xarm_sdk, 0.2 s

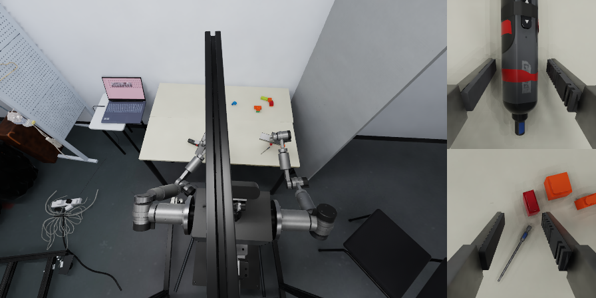R 618 -277 83, 45 -13 -88, -29 -96 -1, 35. L 588 230 28, 43 19 -88, 86 -37 34, 49. Camera -159 28 1338, 48 2 -87, 5 -100 0
right.set_servo_cartesian([617.6, -277.1, 83.1, -179.7, -28.0, -17.2])
right.set_gripper_position(323)
left.set_servo_cartesian([587.5, 230.0, 28.5, 158.6, -19.1, 74.2])
left.set_gripper_position(449)

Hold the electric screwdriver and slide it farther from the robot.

right.set_servo_cartesian([617.7, -279.1, 80.3, -179.6, -28.0, -16.9])
right.set_gripper_position(334)
left.set_servo_cartesian([589.7, 230.3, 24.6, 158.7, -19.1, 74.3])
left.set_gripper_position(369)
